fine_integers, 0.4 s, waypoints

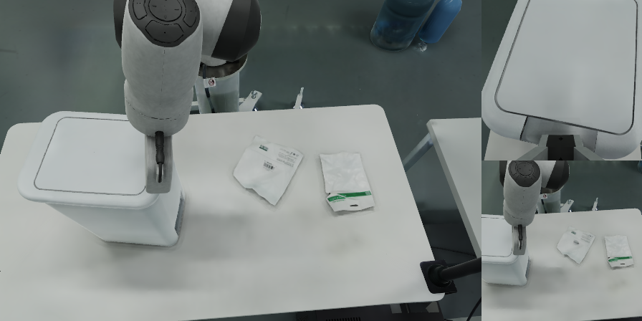R 608 -141 373, -6 -24 -97, -100 1 5, 0. Camera 915 -42 859, -47 8 -88, 15 99 1
60783,-14114,37319,20597,-20709,1979,0

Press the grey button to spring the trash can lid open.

61335,-14286,37377,20169,-21044,2114,0
